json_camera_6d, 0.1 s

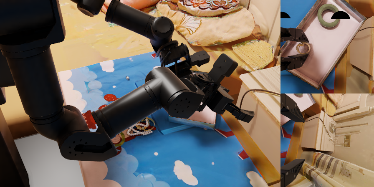R 323 35 1037, 71 15 69, 49 60 -63, 108. L 178 39 1263, 19 69 70, 33 62 -71, 37. Camera 904, 0 -74 -67
{"right": {"position": [0.323, 0.035, 1.037], "rotation": [0.504, -0.790, -0.349, 0.494, 0.596, -0.634], "gripper": 0.108}, "left": {"position": [0.178, 0.039, 1.263], "rotation": [0.925, -0.363, 0.115, 0.332, 0.622, -0.709], "gripper": 0.037}}

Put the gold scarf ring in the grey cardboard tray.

{"right": {"position": [0.323, 0.035, 1.037], "rotation": [0.504, -0.790, -0.349, 0.494, 0.596, -0.634], "gripper": 0.108}, "left": {"position": [0.179, 0.041, 1.271], "rotation": [0.927, -0.362, 0.099, 0.323, 0.636, -0.701], "gripper": 0.000}}
